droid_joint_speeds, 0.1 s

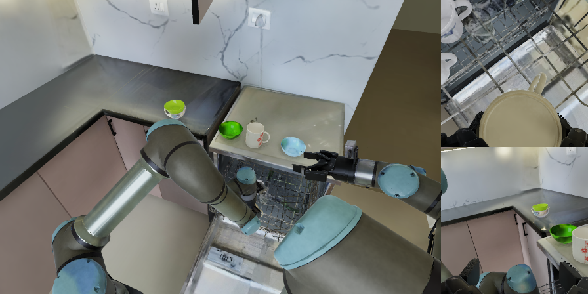R joints 65 -84 107 -76 -22 62, 544 -135 -408, 19 94 -29, 95 -25 -18, 88. L joints 53 -35 98 -163 -90 181, 611 10 -888, 13 -10 -99, -61 -79 0, 77. Camera -83 -106 199, 68 26 -69, 36 -93 0

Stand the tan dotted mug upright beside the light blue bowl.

[0.00, 0.00, 0.00, 0.00, 0.00, 0.00, 0.00, 0.00, -0.03, -0.01, 0.04, 0.00, 0.00, 0.58]
